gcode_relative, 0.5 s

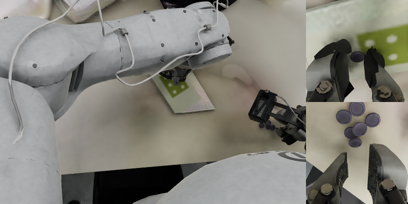R 193 -294 30, 0 -1 -100, 86 -50 1, 20. L 335 -14 22, 0 -1 -100, -94 -34 0, 12. Camera 139 196 842, 14 -20 -97, -3 -98 20

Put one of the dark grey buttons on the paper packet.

T1 G91 G1 X-0.9 Y0.4 Z-10.0 A0.0 B0.0 C0.0 S18.6
T2 G91 G1 X0.0 Y0.0 Z0.0 A0.0 B0.0 C0.0 S8.3
